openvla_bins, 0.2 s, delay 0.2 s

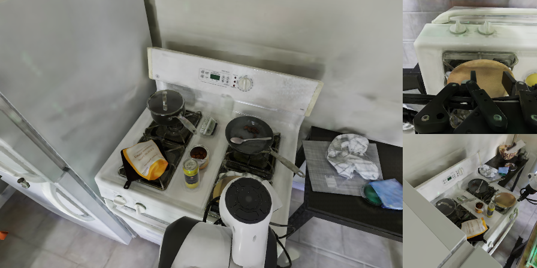R 98 243 631, 9 42 90, -94 -26 22, 45. Camera 816, 0 -62 -79

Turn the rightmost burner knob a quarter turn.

135 158 159 127 128 129 112
